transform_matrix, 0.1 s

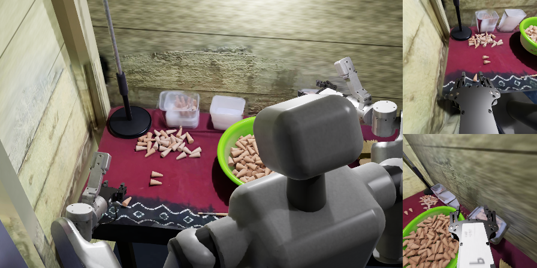R 466 -329 216, 93 26 -27, 26 -96 -2, 70. L 424 298 108, 72 -44 -54, -52 -85 0, 39. Camera -428 384 1227, 62 -25 -74, -38 -93 0
right matrix: 0.268 0.261 0.927 0.466 0.048 -0.965 0.258 -0.329 0.962 -0.024 -0.271 0.216; gripper: 0.070
left matrix: 0.461 -0.523 0.717 0.424 -0.284 -0.852 -0.439 0.298 0.841 -0.001 -0.542 0.108; gripper: 0.039

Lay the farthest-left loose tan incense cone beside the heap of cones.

left matrix: 0.477 -0.562 0.676 0.420 -0.324 -0.827 -0.459 0.292 0.817 0.000 -0.577 0.090; gripper: 0.038
